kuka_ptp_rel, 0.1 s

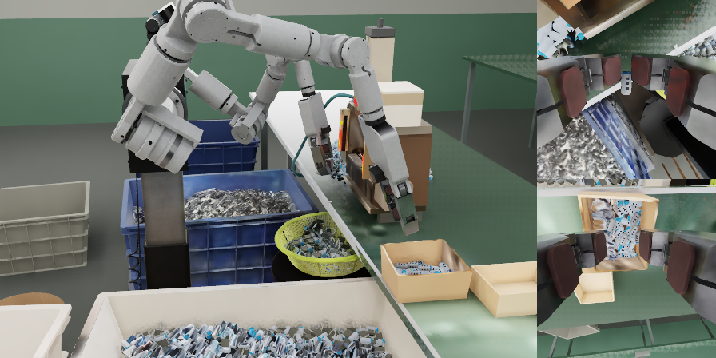R joints 57 64 -63 -83 -40 -56 21, 596 -518 176, 35 8 -93, 0 100 8, 54. L joints -141 -101 130 -101 -30 127 -32, 568 158 69, 23 -14 -96, -50 -86 1, 17. Camera 84 -1769 769, 13 93 -34, 99 -14 0

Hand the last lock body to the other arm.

R: GRIP(52.4)
L: PTP_REL {A1 -0.30, A2 -0.85, A3 -0.09, A4 1.03, A5 0.26, A6 -0.22, A7 -1.32}
L: GRIP(16.5)
